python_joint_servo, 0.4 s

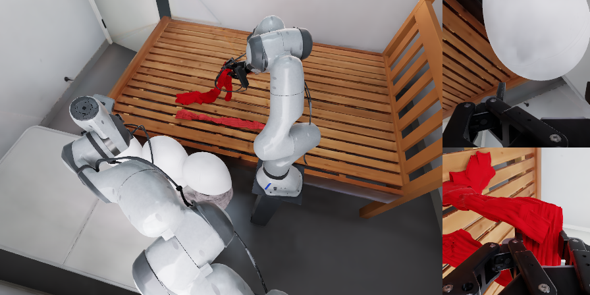R joints -59 30 -9 -116 102 130 -49, 385 -867 329, 85 -17 -49, 49 -9 87, 38. L joints -32 33 -3 -76 0 139 5, 693 -180 534, 39 -30 -87, 61 79 0, 87. Camera 117 213 1290, 13 -50 -86, -97 -26 0
right.servo_j([-1.024, 0.520, -0.166, -2.028, 1.777, 2.261, -0.848])
right.gripper.move(0.038)
left.servo_j([-0.561, 0.584, -0.058, -1.328, -0.001, 2.430, 0.080])
left.gripper.move(0.087)

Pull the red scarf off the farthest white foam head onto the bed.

right.servo_j([-1.094, 0.624, -0.216, -2.023, 1.714, 2.180, -0.937])
right.gripper.move(0.000)
